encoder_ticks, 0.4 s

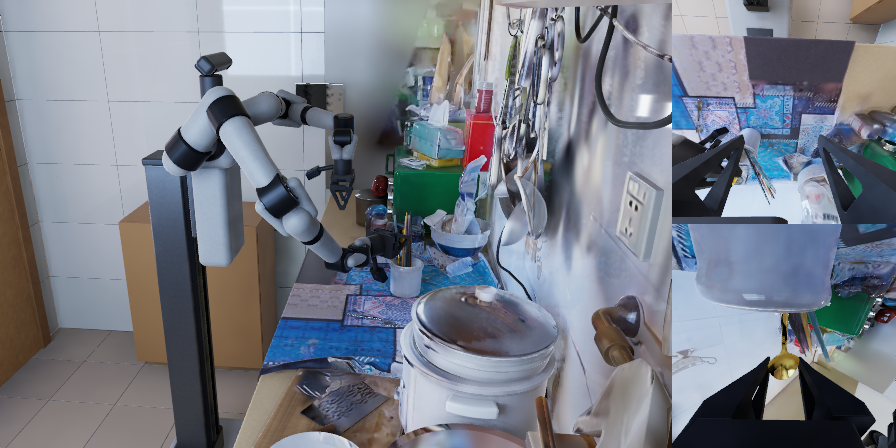R joints -46 25 -92 -73 -132 41 -17, 489 60 167, 71 70 -2, -70 71 -7, 35. L joints -19 82 -17 -142 -20 -47 -85, 311 181 230, 1 0 -100, -2 100 0, 89. Camera 451 -1475 765, -9 93 -34, 100 10 0
1521,2328,1005,1214,543,2519,1854,35,1831,2983,1860,428,1817,1518,1087,89

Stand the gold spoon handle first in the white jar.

1520,2327,1005,1214,544,2521,1851,48,1831,2984,1861,433,1818,1513,1088,89
